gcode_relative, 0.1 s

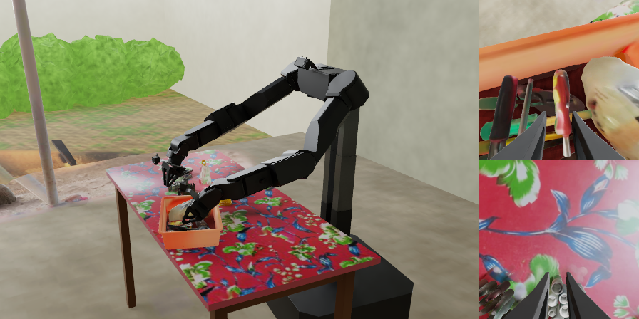R 663 -93 36, 39 12 -91, 31 -95 0, 18. L 671 270 47, 60 -34 -72, -50 -87 0, 27. Camera 993 1686 795, -32 -88 -34, -94 34 0

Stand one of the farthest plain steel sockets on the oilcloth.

T1 G91 G1 X-0.8 Y-0.4 Z-2.6 A0.0 B0.0 C0.0 S18.4
T2 G91 G1 X-1.1 Y0.9 Z4.6 A0.3 B0.5 C0.0 S28.4
